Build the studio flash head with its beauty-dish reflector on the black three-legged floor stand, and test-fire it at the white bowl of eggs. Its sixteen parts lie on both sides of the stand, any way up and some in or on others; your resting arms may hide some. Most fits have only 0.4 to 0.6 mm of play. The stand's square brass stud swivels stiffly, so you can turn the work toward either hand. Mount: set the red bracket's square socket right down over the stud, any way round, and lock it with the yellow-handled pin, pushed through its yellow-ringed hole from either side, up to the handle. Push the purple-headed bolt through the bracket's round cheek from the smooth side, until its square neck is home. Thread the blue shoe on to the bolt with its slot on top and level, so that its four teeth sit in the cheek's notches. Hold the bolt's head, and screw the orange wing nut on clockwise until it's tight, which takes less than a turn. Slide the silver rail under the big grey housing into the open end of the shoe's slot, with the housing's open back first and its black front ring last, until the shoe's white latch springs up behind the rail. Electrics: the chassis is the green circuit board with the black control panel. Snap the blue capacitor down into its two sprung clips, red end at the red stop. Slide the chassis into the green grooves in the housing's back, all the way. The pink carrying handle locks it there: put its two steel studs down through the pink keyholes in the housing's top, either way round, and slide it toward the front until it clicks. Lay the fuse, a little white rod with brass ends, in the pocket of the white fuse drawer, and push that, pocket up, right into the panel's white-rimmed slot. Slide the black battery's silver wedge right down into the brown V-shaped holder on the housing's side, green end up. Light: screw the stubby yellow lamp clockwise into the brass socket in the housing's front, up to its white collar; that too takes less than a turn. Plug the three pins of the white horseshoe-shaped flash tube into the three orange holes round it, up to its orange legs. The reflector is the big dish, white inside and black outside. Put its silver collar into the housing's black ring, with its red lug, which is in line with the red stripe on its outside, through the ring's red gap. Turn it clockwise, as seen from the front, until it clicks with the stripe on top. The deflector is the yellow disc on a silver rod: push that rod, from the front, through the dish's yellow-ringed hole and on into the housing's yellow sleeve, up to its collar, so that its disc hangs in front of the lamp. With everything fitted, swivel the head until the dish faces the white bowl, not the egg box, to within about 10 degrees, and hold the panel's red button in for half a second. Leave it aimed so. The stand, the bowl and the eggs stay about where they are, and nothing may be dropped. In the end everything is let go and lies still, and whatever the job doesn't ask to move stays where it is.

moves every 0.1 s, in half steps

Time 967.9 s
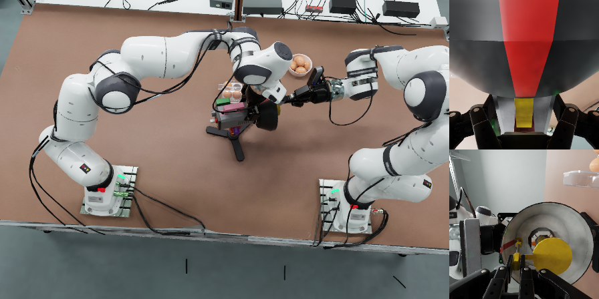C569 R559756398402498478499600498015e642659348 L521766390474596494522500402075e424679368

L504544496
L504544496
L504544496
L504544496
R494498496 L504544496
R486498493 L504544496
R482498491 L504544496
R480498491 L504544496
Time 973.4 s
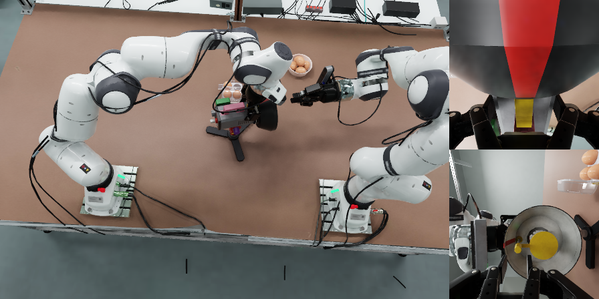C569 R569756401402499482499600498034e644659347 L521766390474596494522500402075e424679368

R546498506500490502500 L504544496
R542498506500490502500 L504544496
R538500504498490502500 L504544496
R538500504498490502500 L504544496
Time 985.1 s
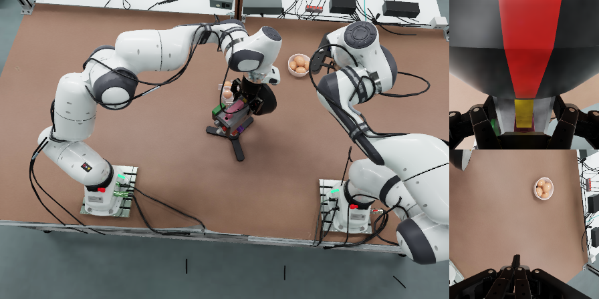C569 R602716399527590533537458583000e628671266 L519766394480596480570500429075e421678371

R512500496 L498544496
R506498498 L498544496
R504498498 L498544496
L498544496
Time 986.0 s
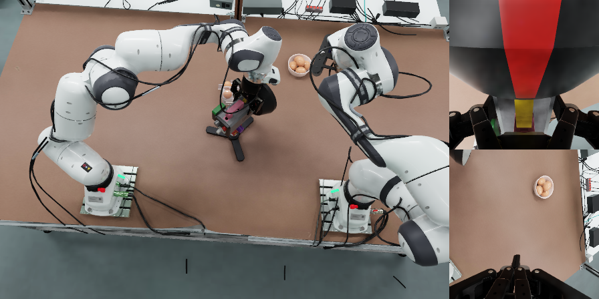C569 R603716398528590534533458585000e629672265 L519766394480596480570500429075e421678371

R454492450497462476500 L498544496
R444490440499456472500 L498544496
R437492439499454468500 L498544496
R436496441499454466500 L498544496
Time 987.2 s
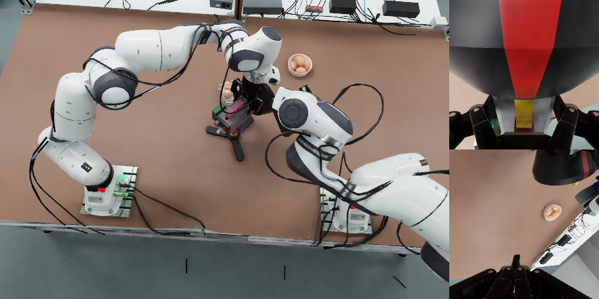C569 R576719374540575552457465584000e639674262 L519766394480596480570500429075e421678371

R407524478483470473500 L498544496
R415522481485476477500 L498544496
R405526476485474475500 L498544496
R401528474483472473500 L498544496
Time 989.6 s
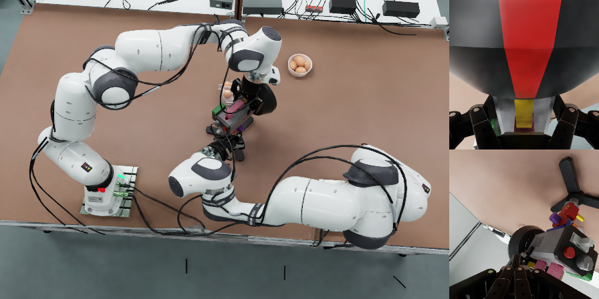C569 R516749359555549568418549531000e587680282 L519766394480596480570500429075e421678371

R399534486481482471500 L498544496
R415522485481486481500 L498544496
R411526488481486479500 L498544496
R412528490479484475500 L498544496
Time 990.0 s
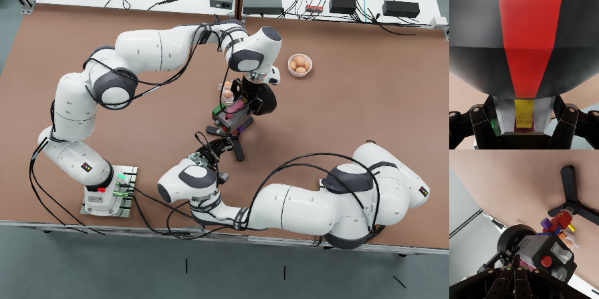C569 R508755359557543570426564520000e578690283 L519766394480596480570500429075e421678371

R408530490475482467500 L498544496
R408534492475480465500 L498544496
R414532498477482465500 L498544496
R422528501477482467500 L498544496
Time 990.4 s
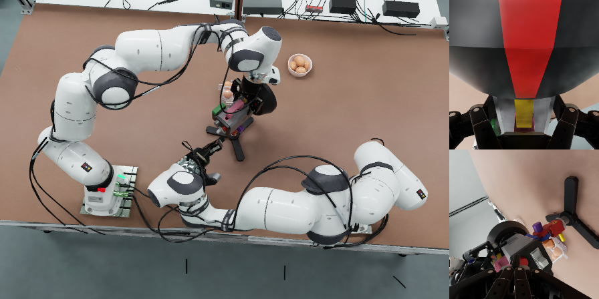C569 R500762360559538571441581507000e569702286 L519766394480596480570500429075e421678371

R434516503479484471500 L498544496
R444506502479484473500 L498544496
R458494506483488481500 L498544496
R468486509485490487500 L498544496
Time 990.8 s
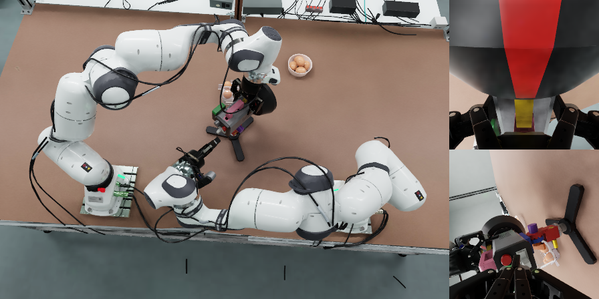C569 R496768362561532572457590496000e564711289 L519766394480596480570500429075e421678371

R479482513490494494500 L498544496
R485478515492496502500 L498544496
R487478515492496506500 L498544496
R488480512492496508500 L498544496
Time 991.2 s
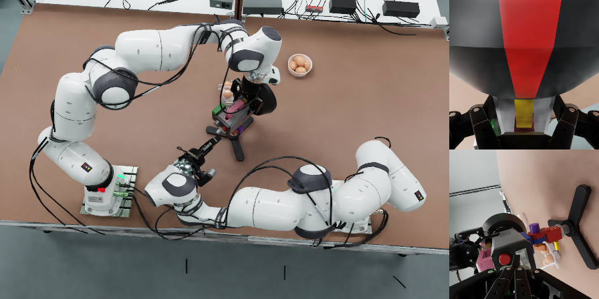C569 R497768364562530572461592495000e564712289 L519766394480596480570500429075e421678371

R490482512492496508500 L498544496
R492480512492496510500 L498544496
R494478510492498510500 L498544496
R492476508492498512500 L498544496
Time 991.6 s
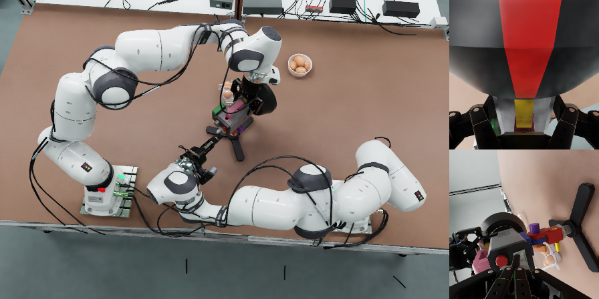C569 R498769366562529573462593495000e564711289 L519766394480596480570500429075e421678371

R490474502492498512500 L498544496
R486472501492496512500 L498544496
R484472497492496512500 L498544496
R482472497492496512500 L498544496
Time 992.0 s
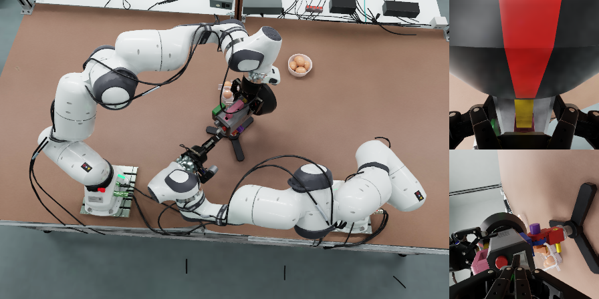C569 R499770367563529572462593495000e564710290 L519766394480596480570500429075e421678371

R482472495492496512500 L498544496
R482472495492496512500 L498544496
R486474495494498512500 L498544496
R492480494494498508500 L498544496
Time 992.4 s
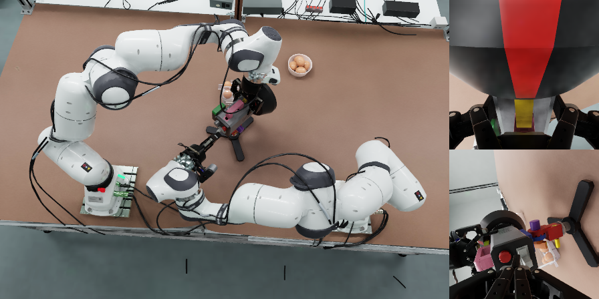C569 R497767367560533573459591492000e565708290 L519766394480596480570500429075e421678371

R498490494496500506500 L498544496
L498544496
R502508498 L498544496
R500510500 L498544496
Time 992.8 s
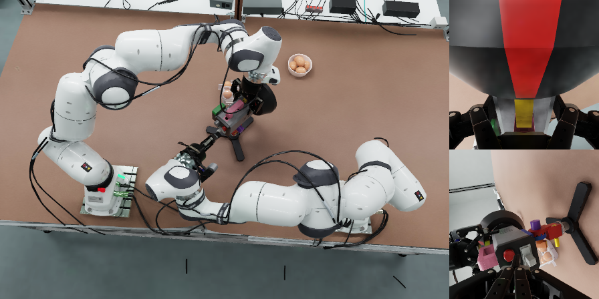C569 R497766366559536572458590490000e566705290 L519766394480596480570500429075e421678371

R498506500 L498544496
R496502502 L498544496
R496500502 L498544496
R496500502 L498544496
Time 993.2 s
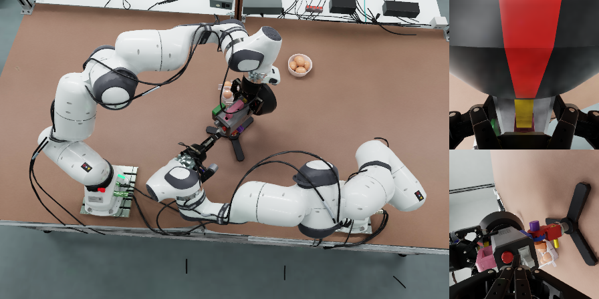C569 R497766366559536572457590490000e566705290 L519766394480596480570500429075e421678371

R496500502 L498544496
R496500502 L498544496
R496500502 L498544496
R496500502 L498544496
R496500502 L498544496
R496498502 L498544496
R496498502 L498544496
R494496502 L498544496
R496496502 L498544496
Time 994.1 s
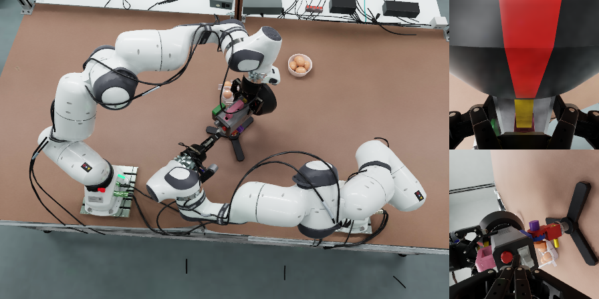C569 R497766366559535572457590491000e566706290 L519766394480596480571500429075e421678371

R496496502 L498544496
L498544496
L498544496
L498544496
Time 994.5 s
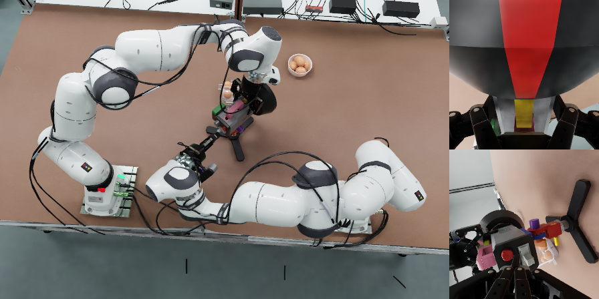C569 R497766367559535573457590492000e565706290 L519766394480596480571500429075e421678371

L498544496
L498544496
L498544496
R502500498 L498544496
R504498504 L498544496
R506496512 L498544496
R511496516 L498544496
R515498517 L498544496
R517500517 L498544496
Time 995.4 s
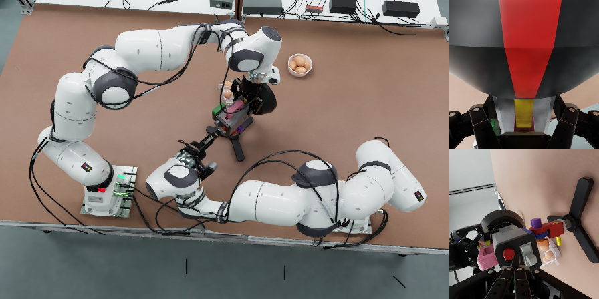C569 R497765368560535572457590493000e565706291 L519766394480596480571500429075e421678371

R519502515 L498544496
R519502515 L498544496
R521502515 L498542496
R523502515498498498500 L498544496
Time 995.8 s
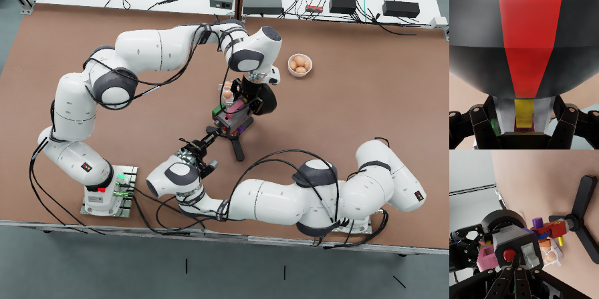C569 R498765370561534572457590494000e565706291 L519766394480596480571500429075e421678371

R525500515 L498544496
R525500515 L498544496
R525500515496498498500 L498544496
R522498511 L498544496
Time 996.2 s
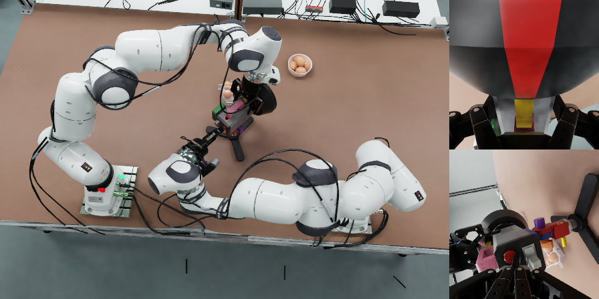C569 R500766372562533571458590495000e565706291 L519766394480596480571500429075e421678371

R522498509 L498544496
R520498505 L498542496
R518498505 L498542496
R518498505 L498544496
R518498503 L498544496
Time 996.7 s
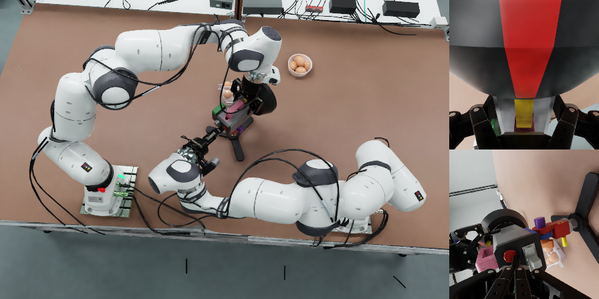C569 R500765372561534572457590494000e566705291 L519766394480596480571500429075e421678371

R520498503 L498544496
R524500501 L498544496
R524504503 L498542496
R522508505 L498544496
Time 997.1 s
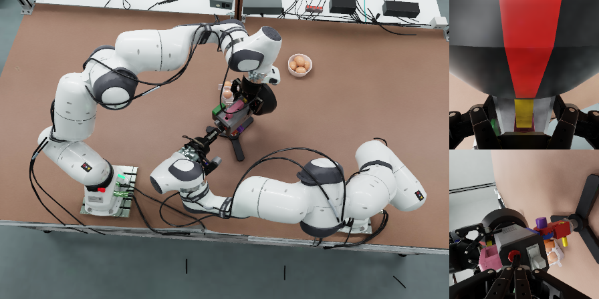C569 R500764372559536572457590491000e567702290 L519766394480596480571500429075e421678371

R514510505 L496542496
R514510505502504496500 L496542496
R512510508502506496500 L496542496
R512508508502506498500 L496542496
R512508508502506498500 L496542496
R512508508502506498500 L496542496
R512508508502506498500 L496542496
R512508508502506498500 L496542496
R512508508502506498500 L496542496
R512508508502506498500 L496542496
R512508508502506498500 L496542496
R504508500 L496542496
R498510494502504498500 L496542496
R489510486 L496542496
R483510479500502500500 L496542496
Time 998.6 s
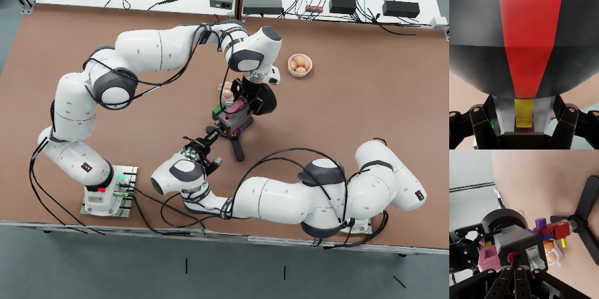C569 R501765371559536572457590491000e568701290 L519766394480596480571500429075e421678371

R473504469 L496542496
R462498460 L496542496
R450494446 L496542496
R440494440 L496542496
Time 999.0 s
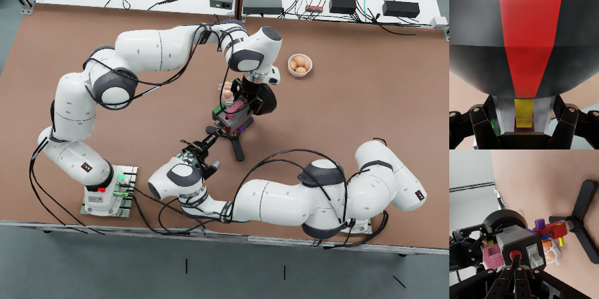C569 R498762366558536573457590490000e568702289 L519766394480596480571500429075e421678371

R442504450 L496542496
R444514456 L496542496
R449522466 L496542496
R453526468 L496542496
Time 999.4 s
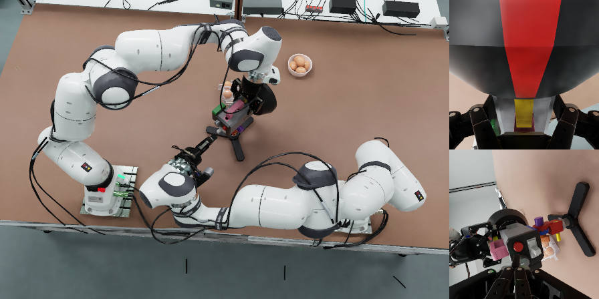C569 R493759360558535573457590491000e565707290 L519766394480596480571500429075e421678371

R457526470 L496542496
R465528477 L496542496
R469528479 L496542496
R473530479 L496542496
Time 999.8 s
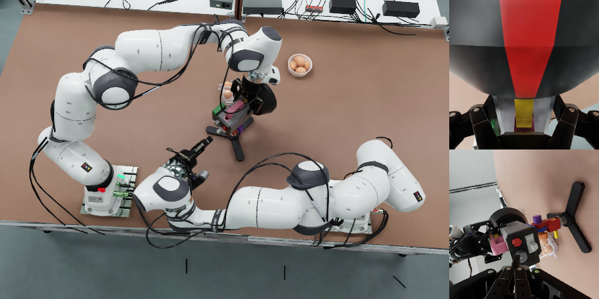C569 R489758358558534573457590492000e562713293 L519766394480596480571500429075e421678371

R475528477 L496542496
R475530475 L496542496
R475530475 L496542496
R477532479 L496542496
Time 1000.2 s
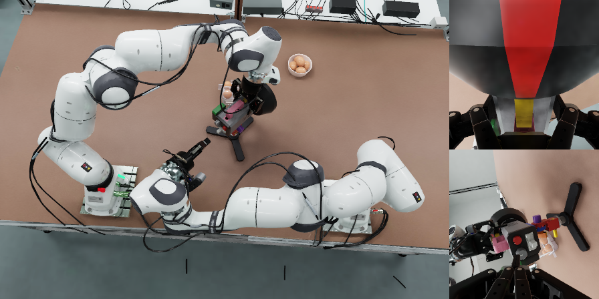C569 R487757356559534573457590493000e560718295 L519766394480596480571500429075e421678371

R483536485 L496542496
R488538490 L496542496
R492538492 L496542496
R496536490 L496542496
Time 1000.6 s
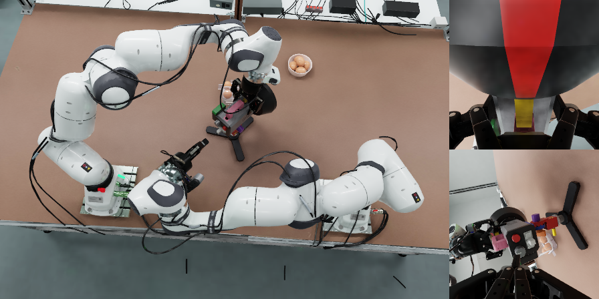C569 R486757355559534573457590493000e559722298 L519766394480596480571500429075e421678371

R496534490 L496542496
R490528490 L496542496
R481516487 L496542496
R475500479500492506500 L496542496
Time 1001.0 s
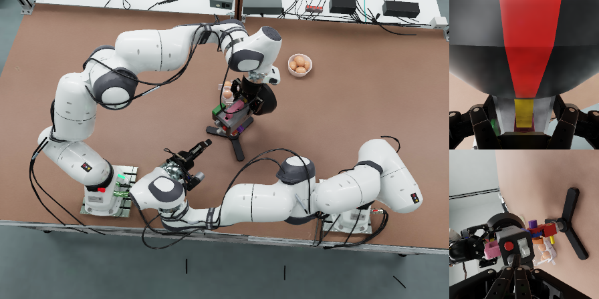C569 R488764358563533570460591493000e558726301 L519766394480596480571500429075e421678371

R473486473500492508500 L496542496
R477478471498492508500e502498494 L496542496
R483478479498494506500e502492494 L496542496
R492484492 L496542496
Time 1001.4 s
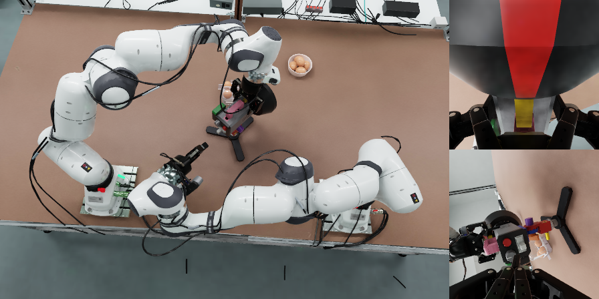C569 R485762354560536572457590491000e557728301 L519766394480596480571500429075e421678371

R500490502 L496542496
R504494506 L496542496
R506494506 L496542496
R506496506 L496542496
R506496506 L496542496
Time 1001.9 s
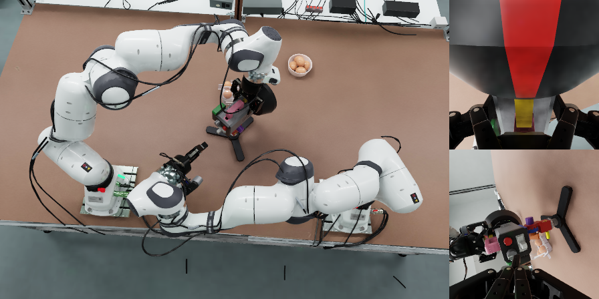C569 R485762354560536572457590491000e557728301 L519766394480596480571500429075e421678371

R504498504 L496542496
Re502496494 L496542496
L496542496
L498532496
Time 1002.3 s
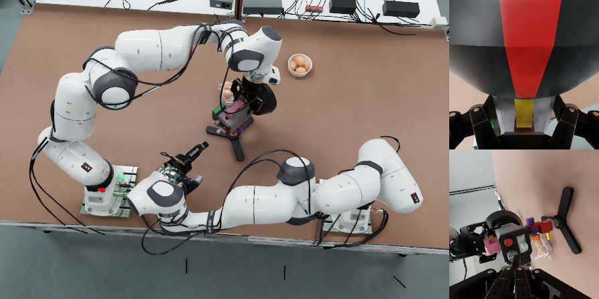C569 R485761354560536572457590491000e558726300 L519766394480596480571500429075e421678371

L498522498500498500490
L500510498
L500500498
R498498502 L500500498500500500514
